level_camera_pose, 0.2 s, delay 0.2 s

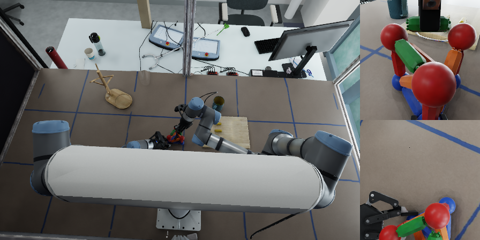R 7 1367 581, -30 94 -15, 83 33 45, 17. L -63 1468 545, 68 64 36, 46 0 -89, 34. Camera 1489, 1 90 44, 100 -1 0
R502842395470594485583533545017 L484867386568564536546500411034

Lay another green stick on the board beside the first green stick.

R523842402485598488557519580000 L484868386568564536546500411000
